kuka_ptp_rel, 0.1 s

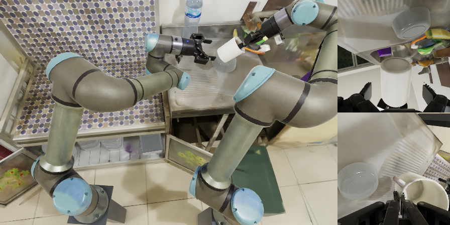R joints 62 -62 57 -68 -54 -68, 685 -342 377, 7 63 -77, -59 65 48, 4. L joints 54 -53 82 -191 -129 27, 648 -206 374, 23 -94 -25, 96 17 24, 88. Camera -102 -22 984, 54 1 -84, 5 -100 2

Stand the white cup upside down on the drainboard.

R: PTP_REL {A1 -0.03, A2 -0.06, A3 0.00, A4 -0.01, A5 -0.01, A6 -0.02}
R: GRIP(0.0)
L: PTP_REL {A1 -1.88, A2 3.35, A3 -5.00, A4 1.48, A5 1.83, A6 -0.47}
L: GRIP(87.3)
